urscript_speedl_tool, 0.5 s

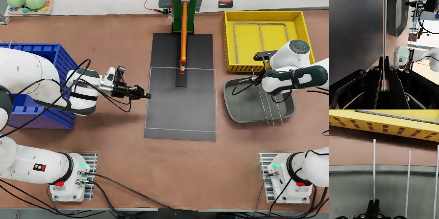R 458 955 477, -1 100 10, 99 0 11, 4. L -106 871 374, 91 42 -7, 42 -91 -2, 6. Camera 1041, -3 94 33, 100 3 0

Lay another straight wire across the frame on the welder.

speedl(in_tool([-0.027, -0.142, -0.169, -0.01, -0.03, 0.12]), a=5) # right
rq_move(255) # right
speedl(in_tool([0.000, 0.000, 0.001, 0.00, 0.00, 0.00]), a=5) # left
rq_move(255) # left
